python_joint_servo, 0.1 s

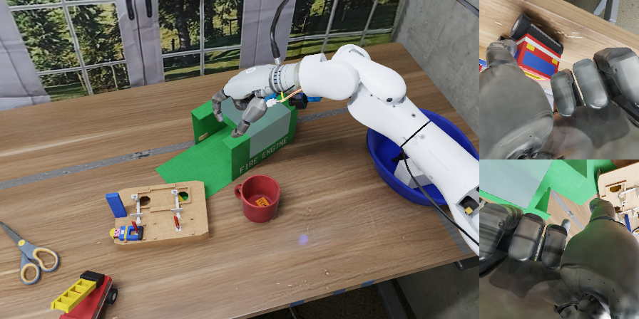R joints -20 -39 -30 -90 -27 13 46, 625 -85 191, 0 21 -98, -94 -32 -7, 40, tips -60 -137 234, -56 -186 236, -23 -142 136, -2 -144 133, 17 -151 126. L joints 115 22 -7 -136 30 24 10, 327 302 44, 39 -37 -84, 56 82 -10, 52, tips -83 133 221, -85 198 222, -45 148 126, -24 150 123, -4 157 116. Camera 39 67 852, 59 -17 -79, -28 -96 0
right.servo_j([-0.344, -0.674, -0.528, -1.574, -0.475, 0.228, 0.802])
right.gripper.move(0.040)
right.move_thumb(-0.060, -0.137, 0.234)
right.move_index(-0.056, -0.186, 0.236)
right.move_middle(-0.023, -0.142, 0.136)
right.move_ring(-0.002, -0.144, 0.133)
right.move_little(0.017, -0.151, 0.126)
left.servo_j([2.000, 0.386, -0.115, -2.381, 0.515, 0.415, 0.181])
left.gripper.move(0.052)
left.move_thumb(-0.083, 0.133, 0.221)
left.move_index(-0.085, 0.198, 0.222)
left.move_middle(-0.045, 0.148, 0.126)
left.move_ring(-0.024, 0.150, 0.123)
left.move_little(-0.004, 0.157, 0.116)

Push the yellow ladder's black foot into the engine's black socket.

right.servo_j([-0.274, -0.686, -0.553, -1.499, -0.517, 0.298, 0.806])
right.gripper.move(0.042)
right.move_thumb(-0.060, -0.138, 0.234)
right.move_middle(-0.023, -0.143, 0.136)
left.servo_j([1.989, 0.325, -0.049, -2.421, 0.563, 0.519, 0.224])
left.gripper.move(0.006)
left.move_thumb(-0.083, 0.132, 0.221)
